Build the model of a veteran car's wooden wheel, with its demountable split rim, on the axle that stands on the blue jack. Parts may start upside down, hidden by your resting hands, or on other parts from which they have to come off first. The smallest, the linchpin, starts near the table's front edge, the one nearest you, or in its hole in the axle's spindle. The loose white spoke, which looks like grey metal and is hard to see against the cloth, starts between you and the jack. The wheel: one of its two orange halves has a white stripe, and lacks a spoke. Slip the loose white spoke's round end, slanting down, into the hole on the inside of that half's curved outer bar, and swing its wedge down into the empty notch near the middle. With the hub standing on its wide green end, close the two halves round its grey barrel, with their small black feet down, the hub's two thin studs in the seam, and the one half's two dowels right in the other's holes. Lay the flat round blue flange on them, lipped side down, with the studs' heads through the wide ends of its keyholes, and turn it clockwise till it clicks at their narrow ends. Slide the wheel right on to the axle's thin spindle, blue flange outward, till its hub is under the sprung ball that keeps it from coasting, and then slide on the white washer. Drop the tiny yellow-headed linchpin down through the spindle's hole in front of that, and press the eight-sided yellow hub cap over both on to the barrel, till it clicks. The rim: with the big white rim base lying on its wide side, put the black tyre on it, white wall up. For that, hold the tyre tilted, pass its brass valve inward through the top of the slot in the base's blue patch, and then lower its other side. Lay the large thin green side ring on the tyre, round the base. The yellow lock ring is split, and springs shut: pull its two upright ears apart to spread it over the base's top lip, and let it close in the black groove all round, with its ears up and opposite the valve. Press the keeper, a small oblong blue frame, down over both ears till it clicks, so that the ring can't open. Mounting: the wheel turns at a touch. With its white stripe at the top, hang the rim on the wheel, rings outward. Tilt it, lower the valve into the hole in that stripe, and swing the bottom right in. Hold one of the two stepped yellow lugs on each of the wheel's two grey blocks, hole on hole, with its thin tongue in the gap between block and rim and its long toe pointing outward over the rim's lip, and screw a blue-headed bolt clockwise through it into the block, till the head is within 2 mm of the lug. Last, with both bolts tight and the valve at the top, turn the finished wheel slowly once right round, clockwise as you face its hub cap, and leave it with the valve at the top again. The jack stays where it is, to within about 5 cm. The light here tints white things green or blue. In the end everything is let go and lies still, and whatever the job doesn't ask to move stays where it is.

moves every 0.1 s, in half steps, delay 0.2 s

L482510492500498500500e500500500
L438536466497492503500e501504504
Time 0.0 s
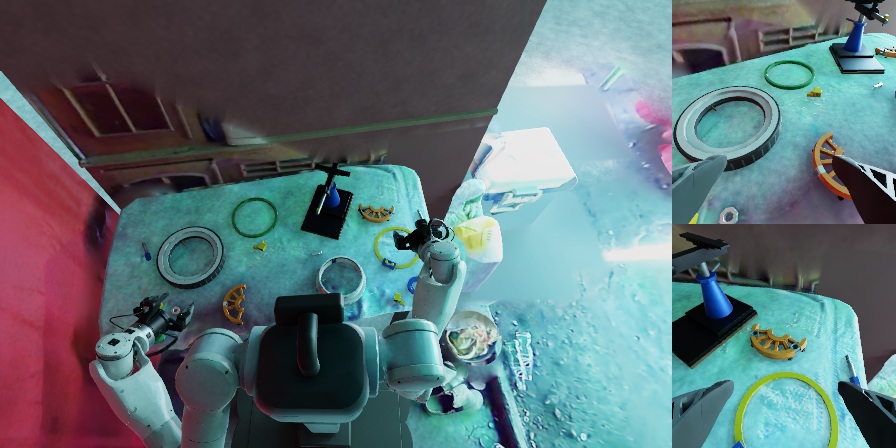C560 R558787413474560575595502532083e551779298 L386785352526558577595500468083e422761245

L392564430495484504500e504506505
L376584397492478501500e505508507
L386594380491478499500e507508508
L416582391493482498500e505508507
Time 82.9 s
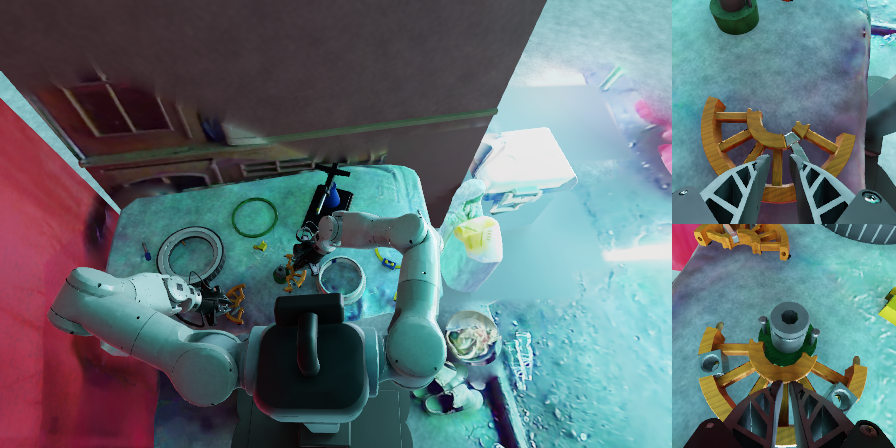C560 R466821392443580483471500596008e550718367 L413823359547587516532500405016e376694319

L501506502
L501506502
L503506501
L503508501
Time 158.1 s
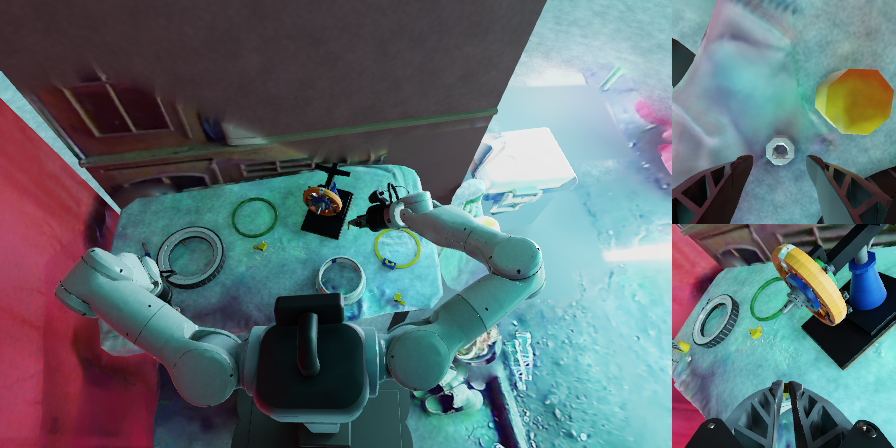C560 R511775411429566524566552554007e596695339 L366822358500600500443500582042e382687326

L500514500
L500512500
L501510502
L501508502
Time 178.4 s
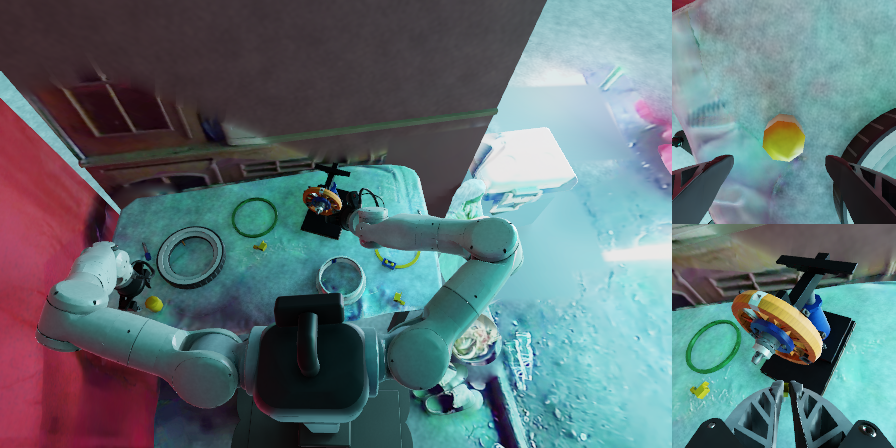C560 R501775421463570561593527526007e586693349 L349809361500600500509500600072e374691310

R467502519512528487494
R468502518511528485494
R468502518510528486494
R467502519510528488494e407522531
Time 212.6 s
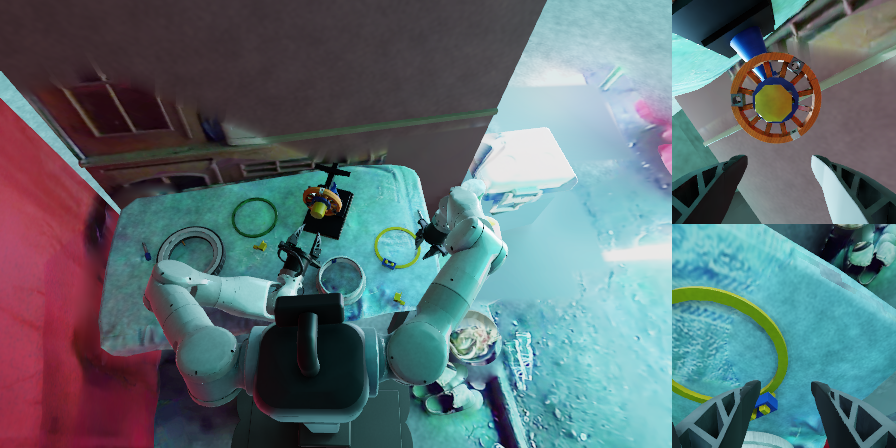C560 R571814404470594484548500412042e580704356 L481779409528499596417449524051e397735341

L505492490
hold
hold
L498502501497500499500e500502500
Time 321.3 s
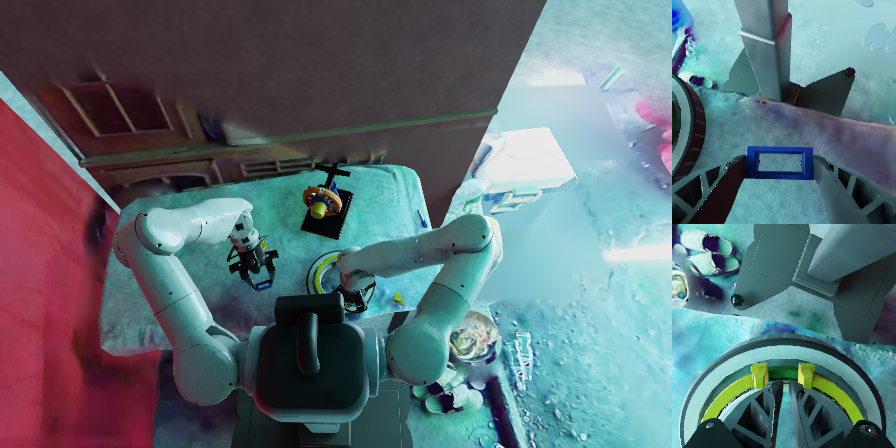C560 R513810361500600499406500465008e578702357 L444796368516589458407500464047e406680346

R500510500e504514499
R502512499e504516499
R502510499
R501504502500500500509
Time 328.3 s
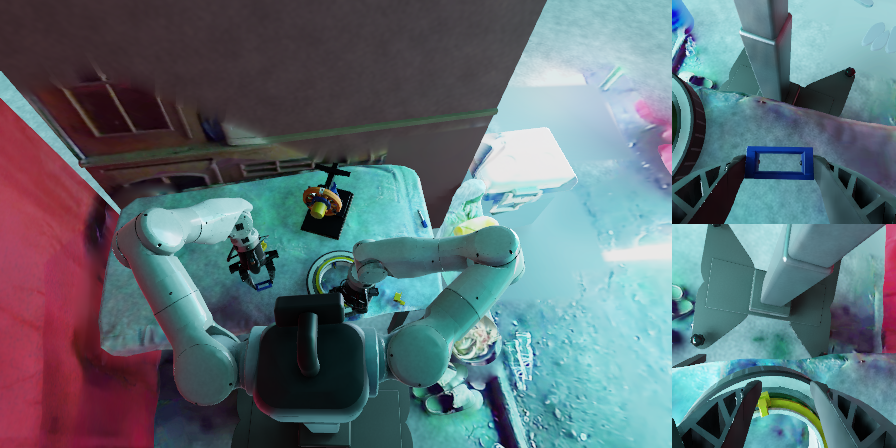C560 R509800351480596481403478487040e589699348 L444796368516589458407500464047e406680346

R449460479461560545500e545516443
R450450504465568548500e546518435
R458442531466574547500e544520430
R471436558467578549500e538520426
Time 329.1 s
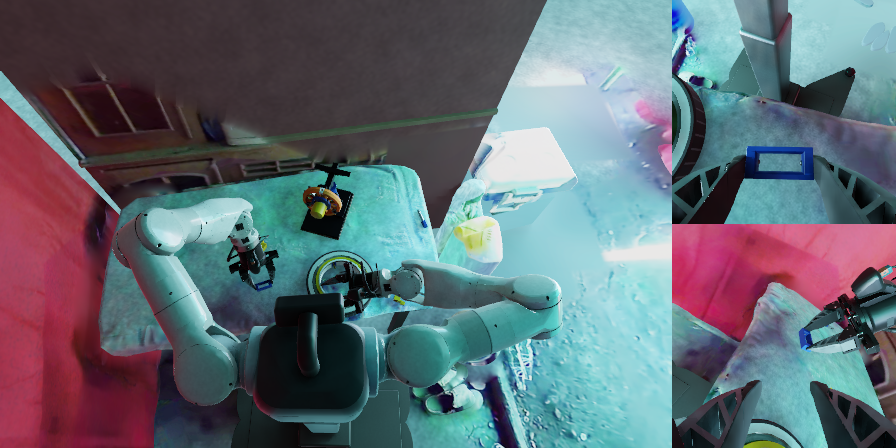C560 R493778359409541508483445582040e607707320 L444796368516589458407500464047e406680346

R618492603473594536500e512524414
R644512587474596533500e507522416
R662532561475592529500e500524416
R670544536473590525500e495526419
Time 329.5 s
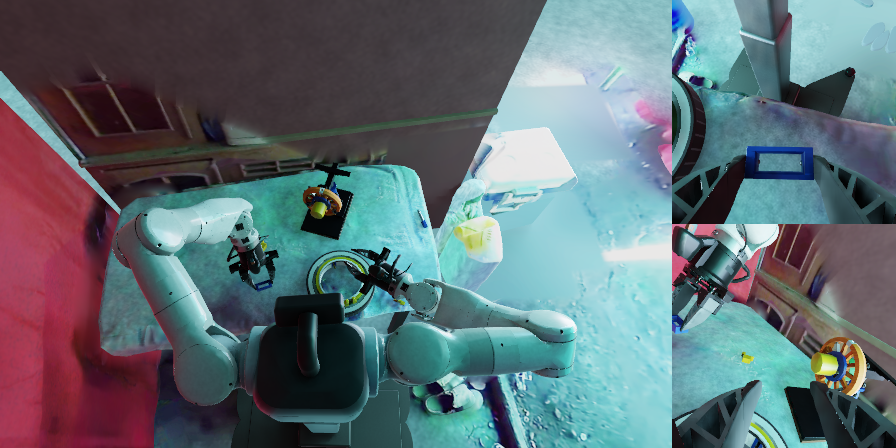C560 R510772381422522558548463579040e611712304 L444796368516589458407500464047e406680346

R667556507474586521500e491522424
R655566475475580518500e487520432
R641570453473572514500e485518437
R620568439475564514500e485516444
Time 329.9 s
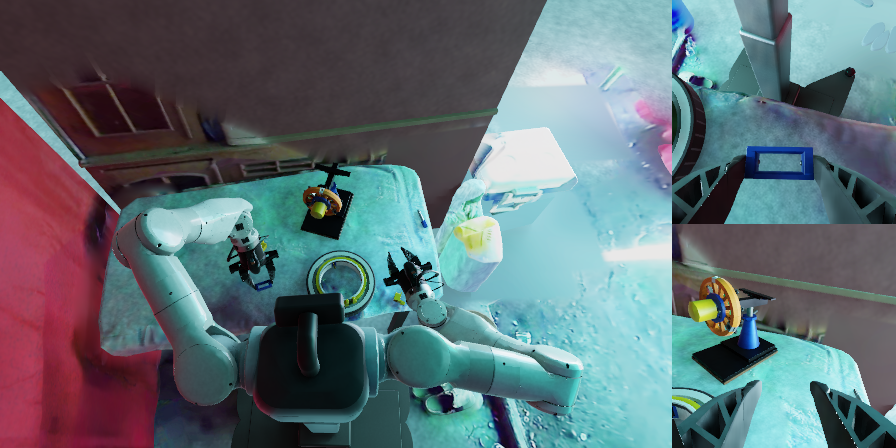C560 R550783390477528593596490527040e610717286 L444796368516589458407500464048e406680346

R599564433476556511500e483514451
R577556432478546508500e484512459
R555544441483534506500e488508468
R535532452487524505500e490506478
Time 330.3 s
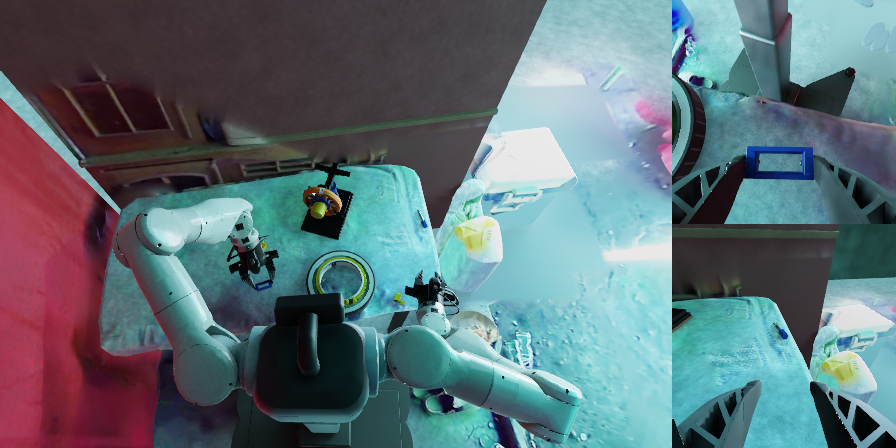C560 R575797377517544588598499482040e607720275 L444796368516589458407500464048e406680346

R519520471493516503500e493504488
R504508488496506501500e499504496
hold
hold
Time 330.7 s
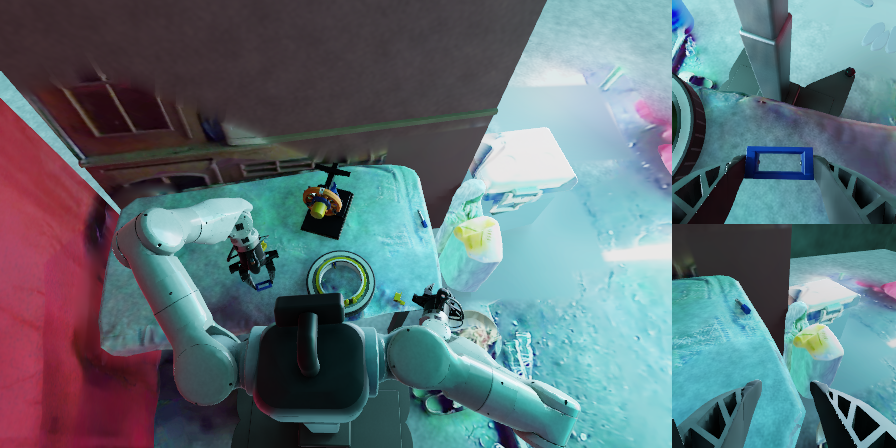C560 R583802369529551581594499467040e605721270 L444796368516589458407500464048e406680346

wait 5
L500470500
L498440501
L499426503
L497430499
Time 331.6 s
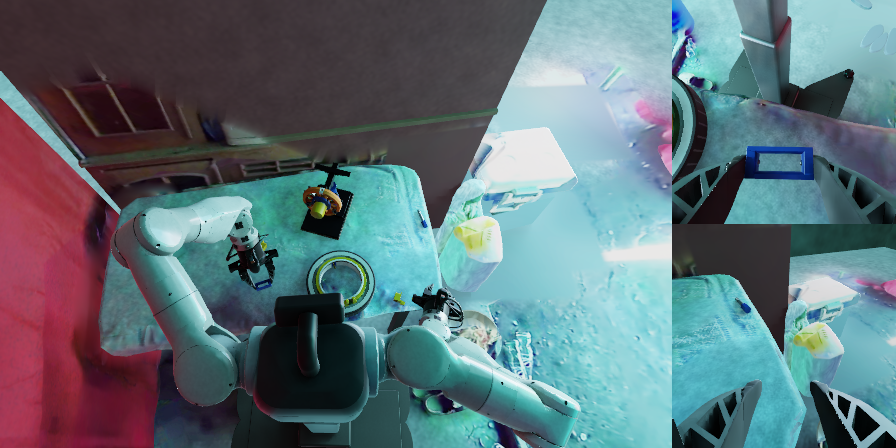C560 R582802369529552581594500467040e605721270 L444792368516589458407500464048e406678345

L500460500e485484478
L500488500e484502491
hold
hold
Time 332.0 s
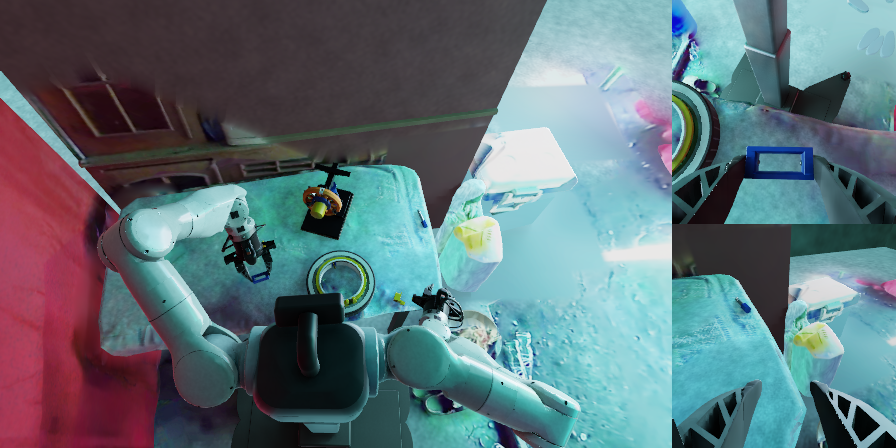C560 R582802369529552581594500467040e605721270 L444781368516590459407500464048e405672340

L508508505501500502490e505504507
L536526521505502507490e524518529
L577548535506504511490e553538555
L622566533505504509490e576560572
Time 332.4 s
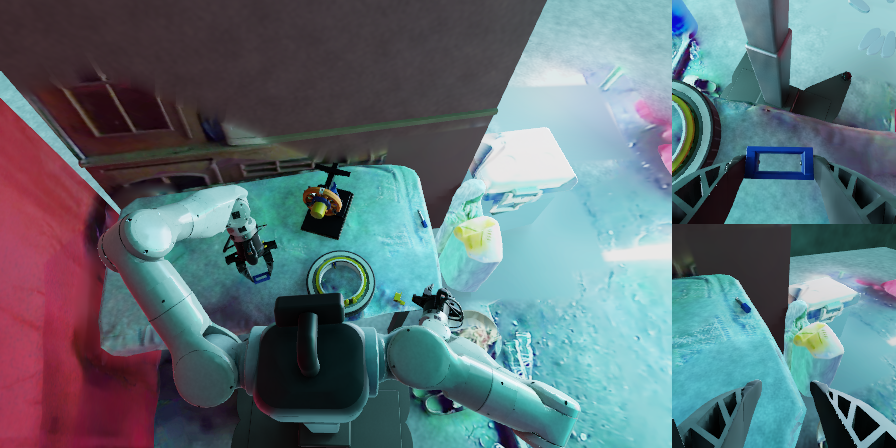C560 R582802369529552581594500467040e605721270 L444781368516590459407500464048e404673341

L665578517504504505490e592582574
L695580490502502499490e599598565
L710570461497500493490e600604550
L695552443494496489490e590596530
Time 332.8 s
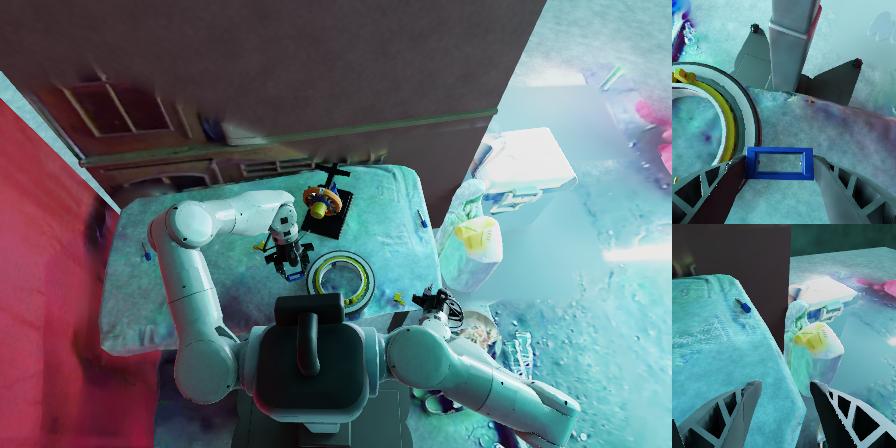C560 R582802369529552581594500467040e605721270 L474796374509592463406495466048e421687355

L658532442491494488490e572578515
L596516459493496492490e543548505
L536506487e515520501
L506500500
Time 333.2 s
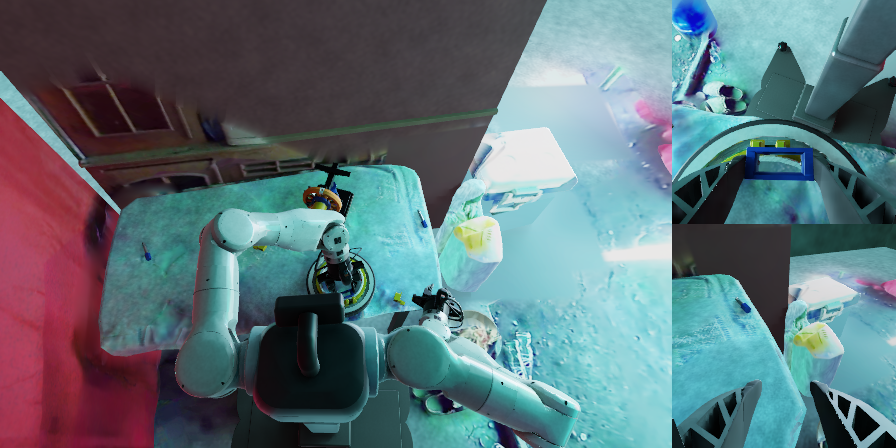C560 R582802369529552581594500467040e605721270 L510806363516590459407500464048e438704362

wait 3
L500502500
L499506498
L497508499
L498510501
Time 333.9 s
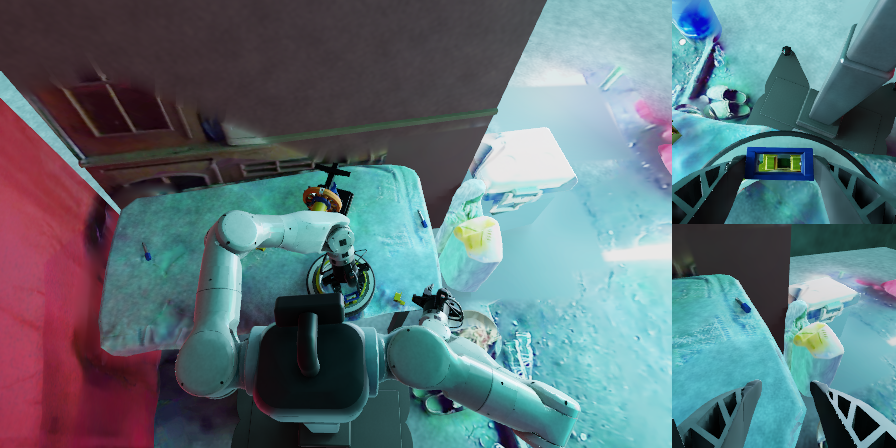C560 R582802369529552581594500467040e605721270 L513806362517590459407500463048e440706362

L498510501
L498508501498500501490
L497508499
L497508499
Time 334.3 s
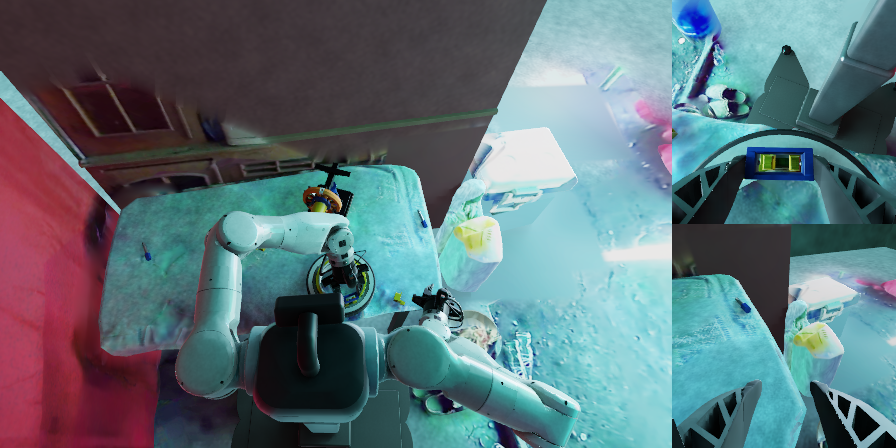C560 R582802369529552581594500467040e605721270 L512808362517590459407500463048e440707362

L499508498
L500508500
L500508500
L500506500
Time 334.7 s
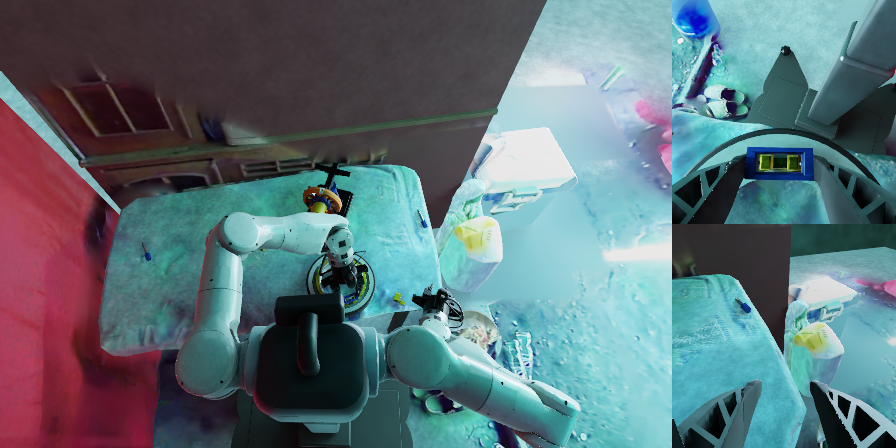C560 R582802369529552581594500467040e605721270 L512809362516589458407500463048e440708362

L502506499
L502508499
L499510498
L499510498
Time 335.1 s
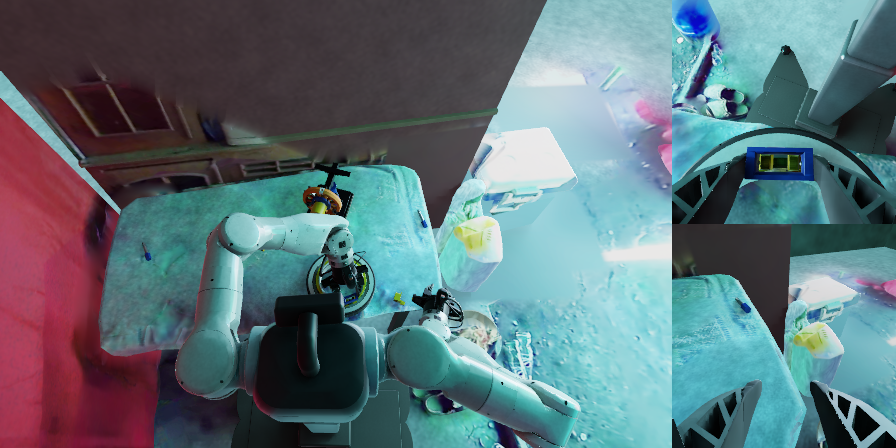C560 R582802369529552581594500467040e605721270 L512810362516589458407500463048e440709362

L500510500
L500508500
L500510500
L500510500
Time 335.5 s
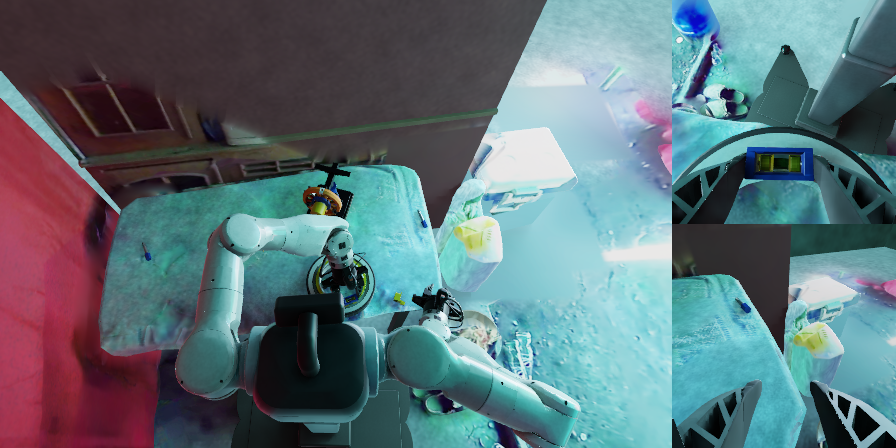C560 R582802369529552581594500467040e605721270 L512812362516589458407500463048e441710362

L500508500
L500504500
hold
hold
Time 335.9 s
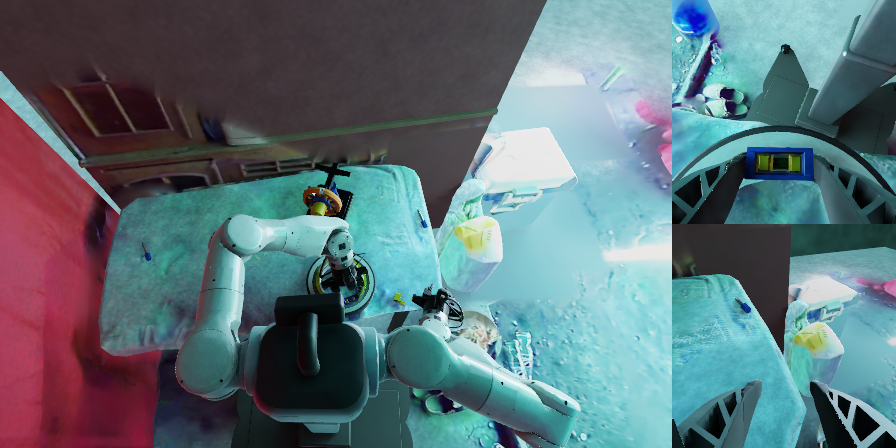C560 R582802369529552581594500467040e605721270 L512813362516589458407500463048e441711362

hold
L500504500
L500508500
L500506500
L500506500
L502506499
L500506500
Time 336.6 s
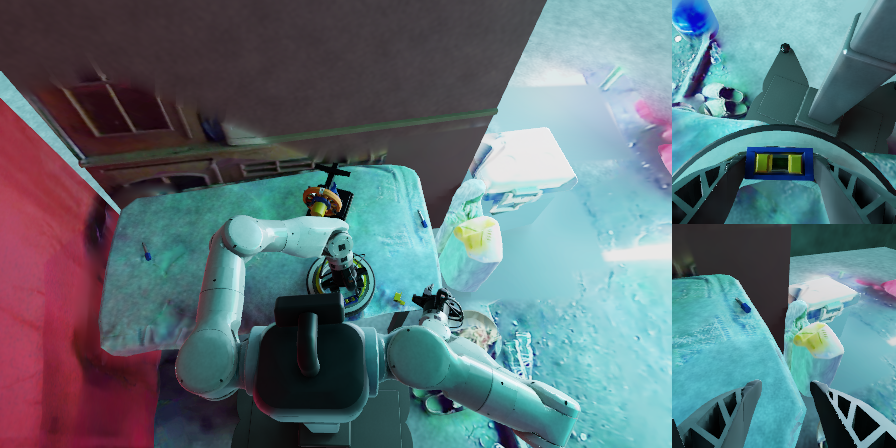C560 R582802369529552581594500467040e605721270 L512814362516589458407500463048e441711362

L500506500
L499506498
L499504498
L499504498
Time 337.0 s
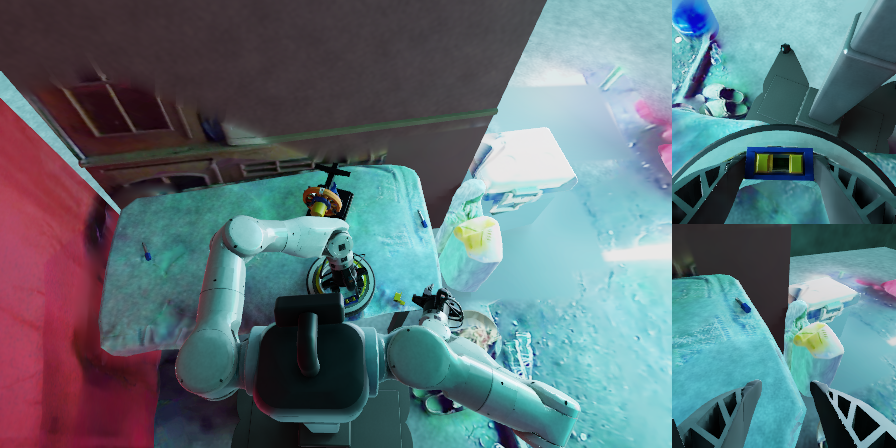C560 R582802369529552581594500467040e605721270 L512815362516589458407500464048e442712362

L500506500
L500506500
L499504498
L499504498
L500506500500498500514
L500506500500498500508
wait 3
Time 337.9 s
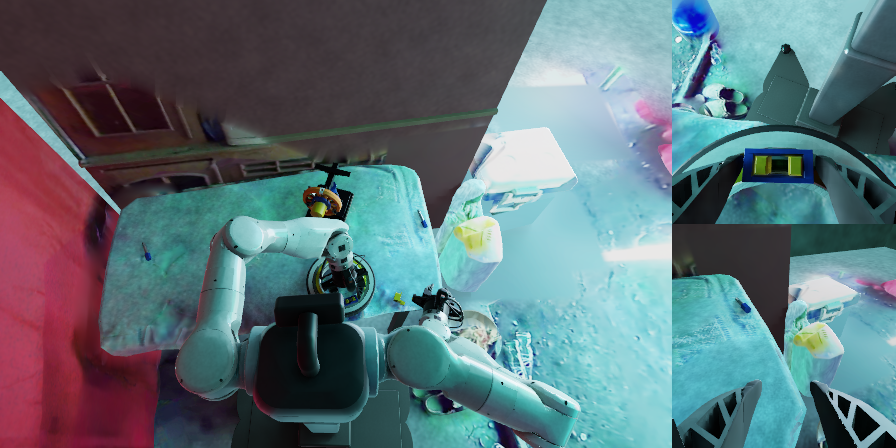C560 R582802369529552581594500467040e605721270 L512816362517589458407500463057e442712362

hold
L497484508
L493468515
L489442528
L487424533
L494450524
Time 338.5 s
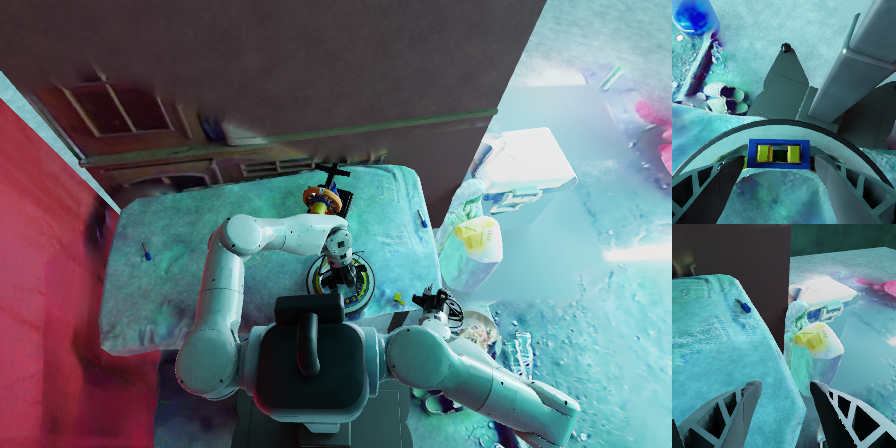C560 R582802369529552581594500467040e605721270 L511811365516589458407500463056e441710362

L500486506
L500500496
L500500496
L500500496
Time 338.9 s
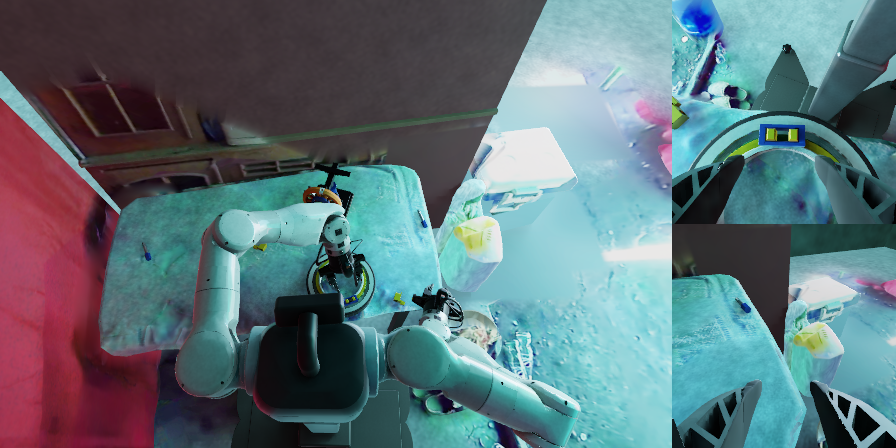C560 R582802369529552581594500467040e605721270 L510803369517589458407500463056e438705362

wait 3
L506498498499498498500e498500501
L518494497497488493500e494498500
L539488500495474487500e489496500
L551480511494462485500e485494499
L559474520493452481500e482492498
L562470534492442479500e478490498
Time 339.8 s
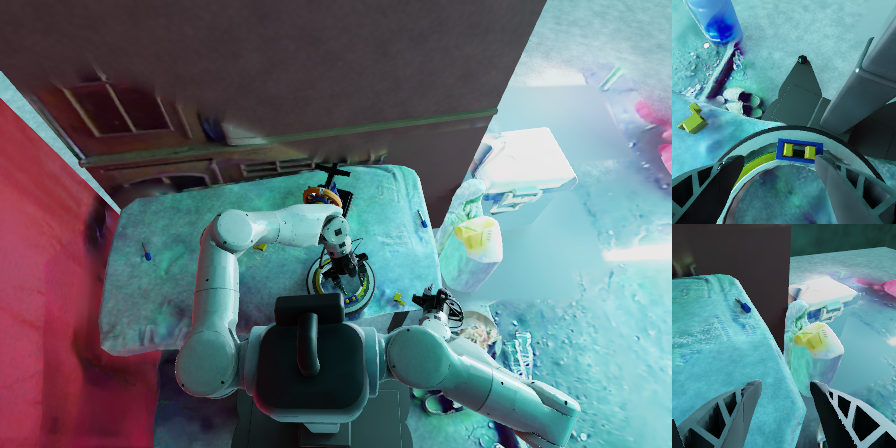C560 R582802369529552581594500467040e605721270 L514802367525587458411504454056e438705362

L553470549492436484500e476490498
L539474562491430488500e475490497
L520480576493426492500e473488495
L496490581491426499500e471488496
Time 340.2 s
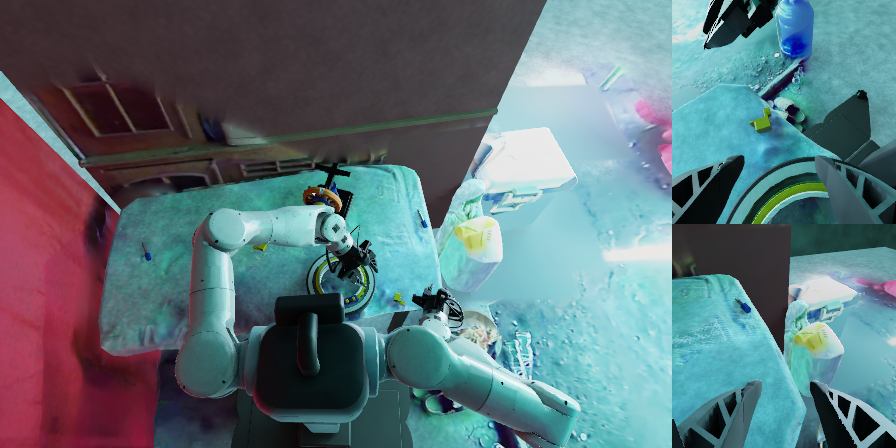C560 R582802369529552581594500467040e605721270 L529795376556578472445510417056e433703361

L470500578489426506500e470490494
L445512570490428514500e470488494
L425520556491434521500e472488494
L412526538490442523500e472490494
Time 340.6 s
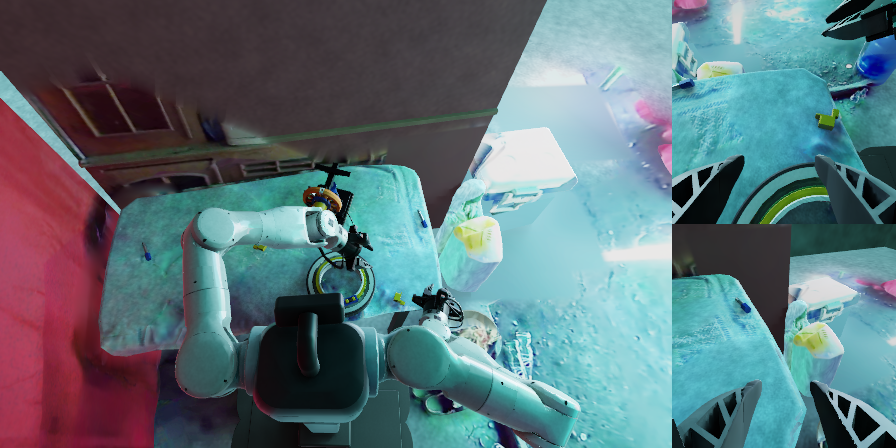C560 R582802369529552581594500467040e605721270 L527794392563578501499503400056e427701360

L403528520488448526500e474490493
L401526503487458528500e476490492
L407522490487466528500e478492493
L416516487488472526500e483494494
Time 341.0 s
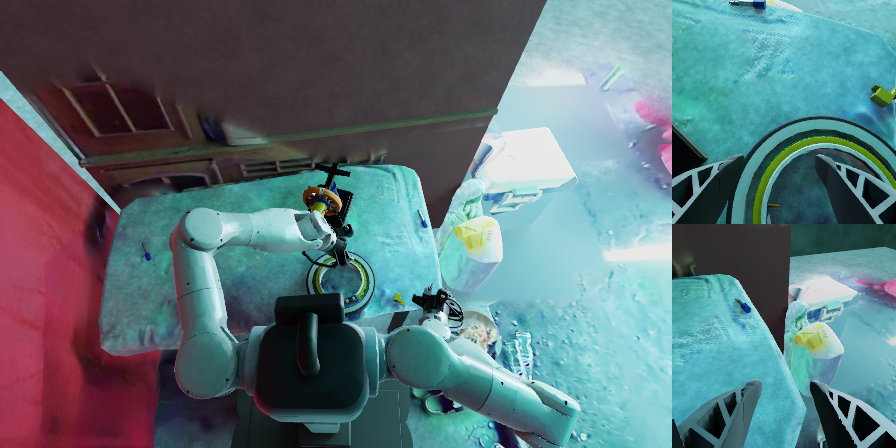C560 R582802369529552581594500467040e605721270 L511799399547587517537498407056e422700359

L432512483490480523500e485494495
L450506487494488517500e490496495
L471502492497494508500e492496497
L487498499e495496498
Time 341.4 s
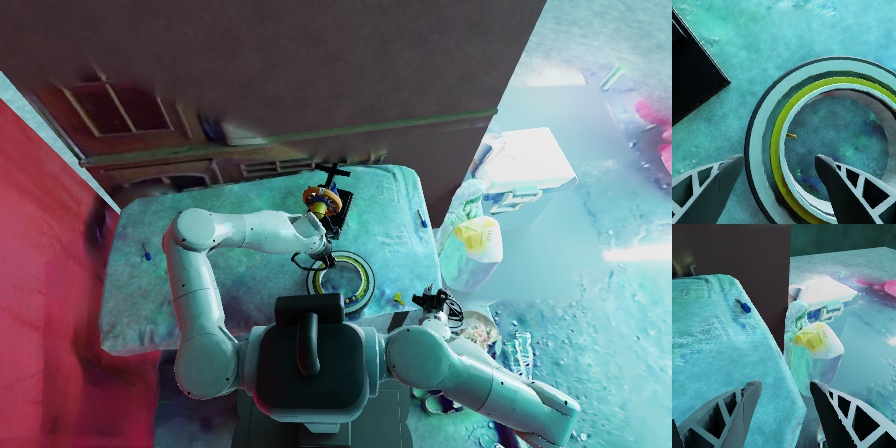C560 R582802369529552581594500467040e605721270 L492804395524596516557499418056e419698358

L493498503
L497498503
L497498503
L497498503
